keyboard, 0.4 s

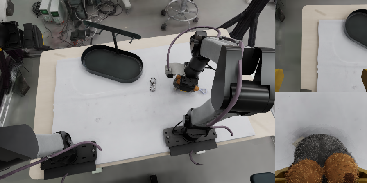R 199 663 374, -12 99 0, 17 3 98, 38. L -338 386 346, -9 88 47, 98 1 17, 94. Camera 696, 0 89 45, 100 0 0

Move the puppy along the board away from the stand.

R> s1 x5
